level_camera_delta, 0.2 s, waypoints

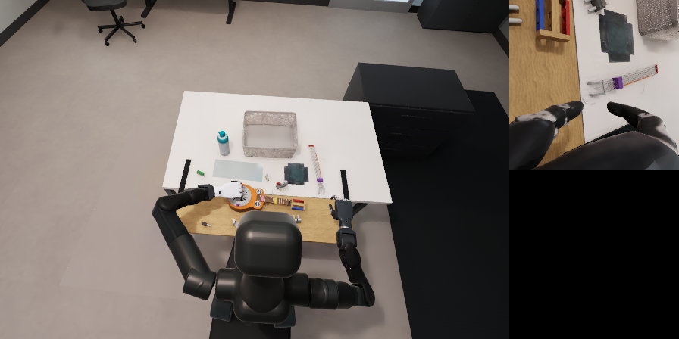R 394 1110 486, -27 72 64, 13 -63 76, 23, tips -16 95 167, -16 143 177, -33 104 137, -39 104 115, -53 104 115. L -62 1193 572, 22 95 23, 97 -18 -18, 22, tips 42 109 147, 41 160 145, 50 116 106, 63 116 91, 86 113 82. Camera 1286, 2 86 52, 100 -2 0

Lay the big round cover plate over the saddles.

R500500500500500500505t500501500i500500500 L500502500499500500483t500499500i500500500l500500500
